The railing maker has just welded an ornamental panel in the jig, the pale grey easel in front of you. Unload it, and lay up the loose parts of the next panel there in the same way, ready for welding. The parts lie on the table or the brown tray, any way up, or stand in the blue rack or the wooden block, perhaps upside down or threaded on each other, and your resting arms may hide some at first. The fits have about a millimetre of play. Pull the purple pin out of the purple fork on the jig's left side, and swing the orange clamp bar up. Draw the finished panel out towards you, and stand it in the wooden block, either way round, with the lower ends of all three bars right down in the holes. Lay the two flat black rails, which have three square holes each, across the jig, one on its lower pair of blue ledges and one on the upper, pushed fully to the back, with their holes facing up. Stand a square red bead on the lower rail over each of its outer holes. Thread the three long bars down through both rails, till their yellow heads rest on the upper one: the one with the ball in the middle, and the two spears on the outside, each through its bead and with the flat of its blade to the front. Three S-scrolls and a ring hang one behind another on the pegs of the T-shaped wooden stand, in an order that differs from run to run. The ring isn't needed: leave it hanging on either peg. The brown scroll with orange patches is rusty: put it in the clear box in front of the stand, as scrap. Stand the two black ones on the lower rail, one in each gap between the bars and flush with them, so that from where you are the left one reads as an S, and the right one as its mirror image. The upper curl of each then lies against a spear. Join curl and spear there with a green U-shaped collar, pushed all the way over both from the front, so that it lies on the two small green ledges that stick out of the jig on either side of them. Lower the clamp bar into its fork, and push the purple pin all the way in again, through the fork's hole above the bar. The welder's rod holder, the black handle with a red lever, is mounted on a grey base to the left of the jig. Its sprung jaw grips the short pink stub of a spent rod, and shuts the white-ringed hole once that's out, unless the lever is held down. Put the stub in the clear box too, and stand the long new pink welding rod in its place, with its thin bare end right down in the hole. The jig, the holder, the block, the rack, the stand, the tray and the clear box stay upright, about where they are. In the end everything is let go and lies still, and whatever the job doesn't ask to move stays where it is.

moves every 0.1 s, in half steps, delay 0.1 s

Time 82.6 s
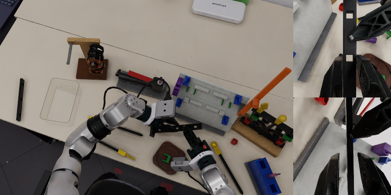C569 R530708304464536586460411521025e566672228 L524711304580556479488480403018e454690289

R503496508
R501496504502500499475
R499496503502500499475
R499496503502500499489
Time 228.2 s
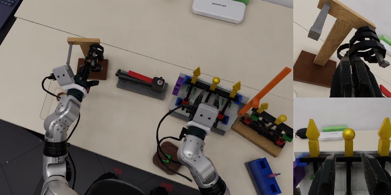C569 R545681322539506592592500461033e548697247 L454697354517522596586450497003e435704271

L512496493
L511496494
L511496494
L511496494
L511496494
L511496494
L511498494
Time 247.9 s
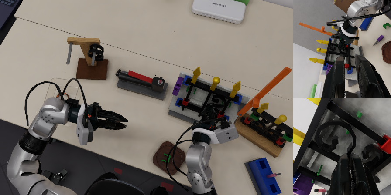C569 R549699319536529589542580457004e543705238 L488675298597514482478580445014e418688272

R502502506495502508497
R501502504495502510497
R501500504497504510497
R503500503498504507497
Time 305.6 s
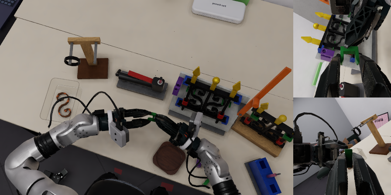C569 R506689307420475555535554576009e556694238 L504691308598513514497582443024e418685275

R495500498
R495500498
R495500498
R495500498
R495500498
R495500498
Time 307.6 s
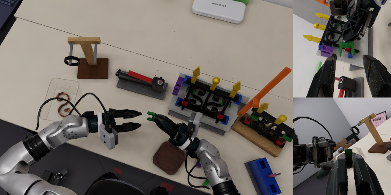C569 R506690308421477556537555575009e557692238 L496690305598514512495582444036e414681271

R513504500519500442491 L496498508
R513504500520502433491 L496502508
R511504502523502425491 L496502508
R513504501525504418491 L496502508
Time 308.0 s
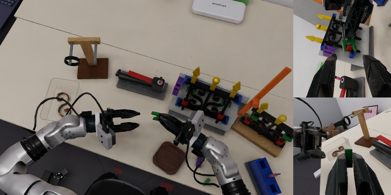C569 R509691308418503557555528578009e561685238 L496689305599513511496583444036e413681271

R514500503529502417491 L496504508
R516498503531502416491 L496504508
R524496508533504417491 L496504508
R534494511538508418491 L496504508
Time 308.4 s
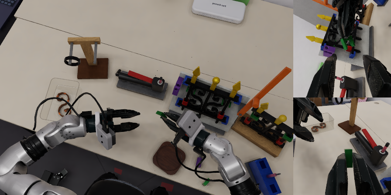C569 R512690309428532561559484579009e564675239 L496689305599513511496583444036e413681271

R544492516541512421491 L496504508
R549492518544516422491 L496502506
R551494524546520423491 L498502505
R553492527549524424491
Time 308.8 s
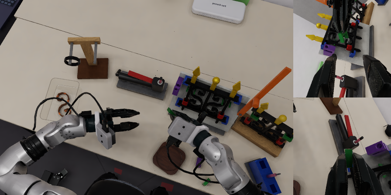C569 R519689311452544576547440565009e565669238 L495689306598513512496582443036e413681271

R546492532548522429491
R541492536548522433491
R530494536541516444491
R528494535536512454491
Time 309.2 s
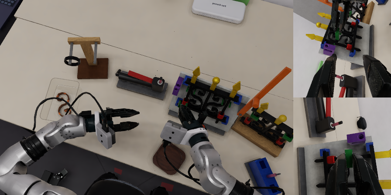C569 R525690316477536590524412542009e564669241 L495689306598513513496582443036e413681271

R524496536524508472491
R523498538513504484491
R519494529508504493491
R511490517507502495491
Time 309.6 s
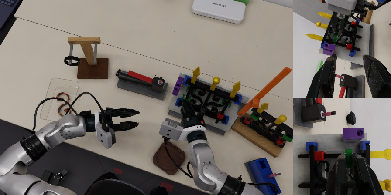C569 R528691321483531594515407533009e563670244 L495689306598513513496582443036e413681271

R503488509
R503488508
R505488507
R505488507
R503488508
R505488507
R505488507
R505488507
R505488507
R505488507
R505488507
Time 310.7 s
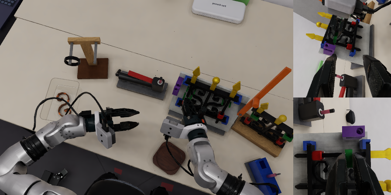C569 R528691321483530594514407533009e563670245 L495689306598513513496582443036e413681271

R504490505
R503492503
R501496502
R501496502
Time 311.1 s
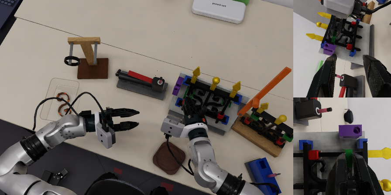C569 R529690322484529594514406531009e563670245 L495689306598513513496582443036e413681271

R501496502
R501496502
R501496502
R500496500
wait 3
R500496500
R503496501
R503494503
R504496505
R505500507
R504500505
hold
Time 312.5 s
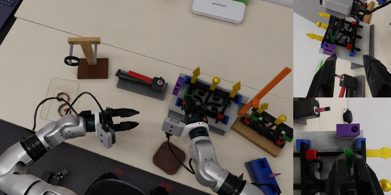C569 R529690323484529594514406531009e563670245 L495689306598513513496582443036e413681271

hold
hold
R501502502
R501504502
R502504506
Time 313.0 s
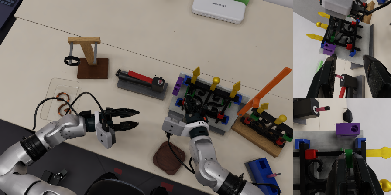C569 R529690323484529594513406531009e563670245 L495689306598513513496582443036e413681271

R503506508
R505508507
R505508509
R503508509
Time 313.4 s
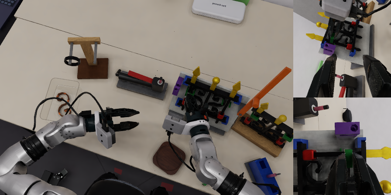C569 R530690324484528595513406530009e562670245 L495689306598513513496582443036e413681271

R503508509
R505506509
R503506509
R503506509
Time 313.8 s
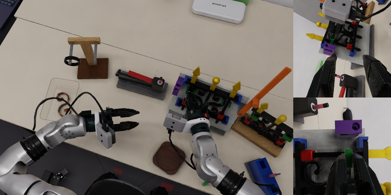C569 R531691326484528595514406531009e562671246 L495689306598513513496582443036e413681271

R503506508
R505506507
R503508508
R502506506
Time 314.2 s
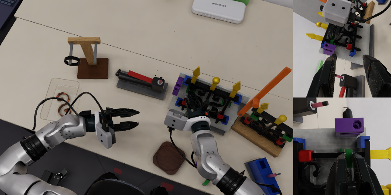C569 R531692327484528595513406531009e562671246 L495689306598513513496582443036e413681271

R501504504
R500504500
hold
hold
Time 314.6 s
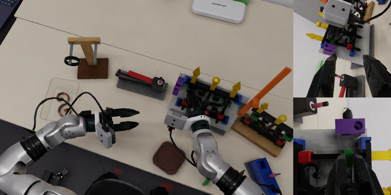C569 R531692328483528594513406531009e562671247 L495689306598513513496582443036e413681271

R502504499
R503504501
R503504501
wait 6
R504502499
R506502498
R508502497
R508502497
R506502498
R506502498
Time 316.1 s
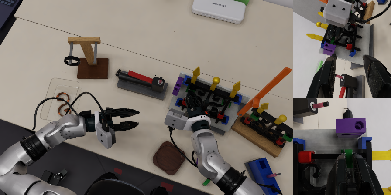C569 R531692327483528594513406531009e562671246 L495689306598513513496582443036e413681271

R506502498
R506502498
R506502498
R506502498
R506502498
R506502498
R504502499
hold
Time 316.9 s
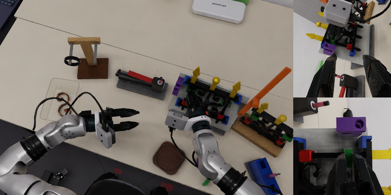C569 R531692327483528594513406531009e562671246 L495689306598513513496582443036e413681271

hold
R502500499500500500522
R502500499500500500522
R500500500500500500516
R494500500
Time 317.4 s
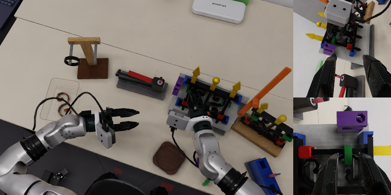C569 R533693327484529594513406531030e562671246 L495689306598513513496582443036e413681271

R494498500
R494498500
R494498500
R496494482
R498490465
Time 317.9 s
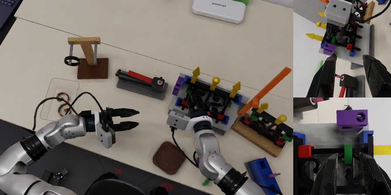C569 R534693327485529594513406531030e563670244 L495689306598513513496582443036e413681271

R495490451493498505500
R492492450488498509500
R493506441473502514500
R495518434460506519500
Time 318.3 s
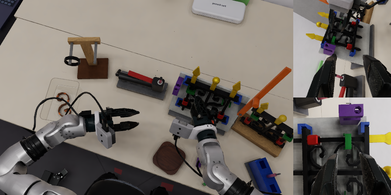C569 R535692318486535593516408537030e565667238 L495689306598513513496582443036e413681271

R507534414443512525506
R520544399434516529506
R532552384430522530509
R531558377428524531506
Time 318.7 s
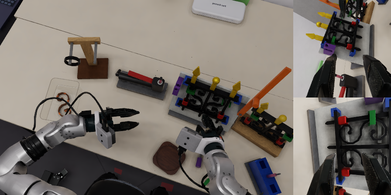C569 R541697301490564576534430563038e566661230 L495689306598513513496582443036e413681271

R526568373426528532508
R521572373429530533506
R512578376431532532500
R507576382435534531500
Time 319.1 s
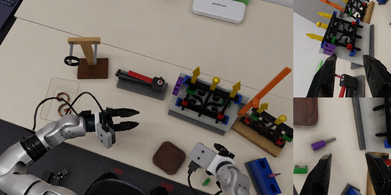C569 R547708280490588546556467576046e566656221 L495689306598513513496582443036e413681271

R502570397442534528500
R502564408447532524500
R497540441466520517500
R497520469483510511500
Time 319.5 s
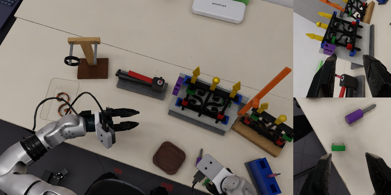C569 R549718265485596522571495570046e565656219 L495689306598513513496582443036e413681271

R493510488494504507500
R494508489495502504500
R493508492495502504500
R495506491495502504500
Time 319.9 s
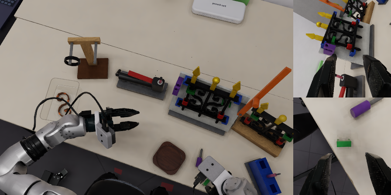C569 R549719264484597520572497569046e565656219 L495689306598513513496582443036e413681271

R493506492
R493506494
R493506494
R491522499
R486534503498498505500
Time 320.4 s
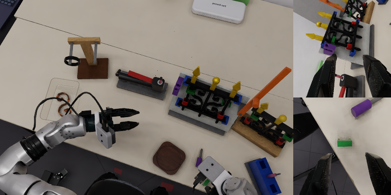C569 R548719265484597520572497569046e565657220 L495689306598513513496582443036e413681271

R487534500
R490528502
R492526501
R491528499
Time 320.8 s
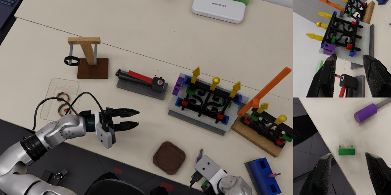C569 R546724266482596520571499570046e566660222 L495689306598513513496582443036e413681271

R494526496
R494518496
R494518496
R494520496
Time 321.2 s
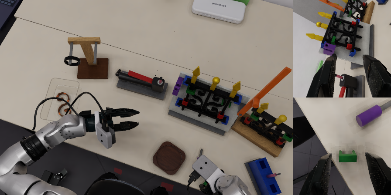C569 R546727266482596520572499570046e567662223 L495689306598513513496582443036e413681271

R494522496
R496516495
R496510495
R495506493499500503467
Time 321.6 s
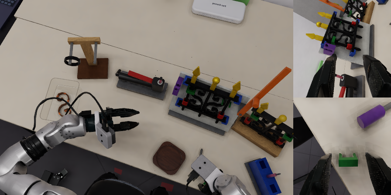C569 R545729267482596520572499570046e567663224 L495689306598513513496582443036e413681271

R495506493499500503467
R495506493497500503480
R497506492496500501490
R497506492496500501490
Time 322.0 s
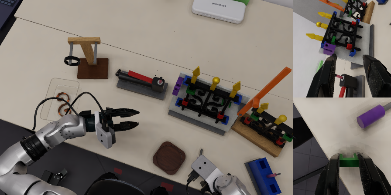C569 R546729267482596521572499569024e567662224 L495689306598513513496582443036e413681271

R497506492498500501490
R495506493
R495506493
R497506492
R497506492
R497484492
R495462493
R497448520511508507490
R497448544523514511490
R503448576541526513490
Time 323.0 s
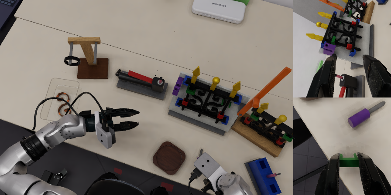C569 R547721270483595527574495567024e566660222 L495689306598513513496582443036e413681271

R509442599554534512490
R509434610562546518490
R512426613568552522490
R513420600568558524490
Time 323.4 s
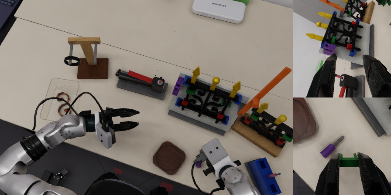C569 R549711288488578561589480542024e566659221 L495689306598513513496582443036e413681271

R517418586570560521490
R513422570572560520490
R511424560573558520490
R514430550571556519490
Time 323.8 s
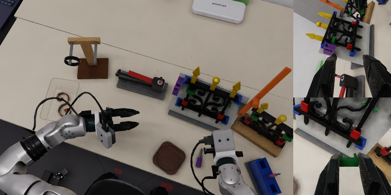C569 R552699301510546588598482498024e566664222 L495689306598513513496582443036e413681271

R519432546570554517490
R520448535558546513490
R522462526548540510490
R524484525527526505490
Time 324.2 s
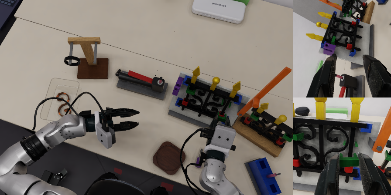C569 R555689309534514593594497466024e566675228 L495689306598513513496582443036e413681271

R520498527513512501490
R513504519e493520509
R503500509e495514504
R497494503
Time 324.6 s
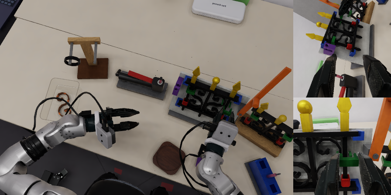C569 R558690312540510591592500460024e564680232 L495689306598513513496582443036e413681271

R496494501
R496496501
R496496501
R494496500
R494496500
R494496500
R494496500
R494496500
R494496500
R496496500
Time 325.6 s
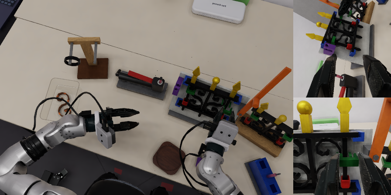C569 R558690313540510591592499460024e564681232 L495689306598513513496582443036e413681271

R496498501
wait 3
R498498501
R497496503503498501490
R495496504
R496494506504498500490
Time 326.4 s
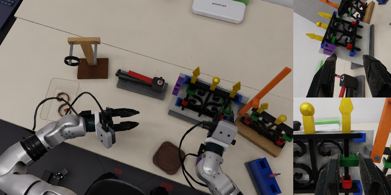C569 R557689313539509592592501461024e564681232 L495689306598513513496582443036e413681271

R498496505
R499496503
hold
hold
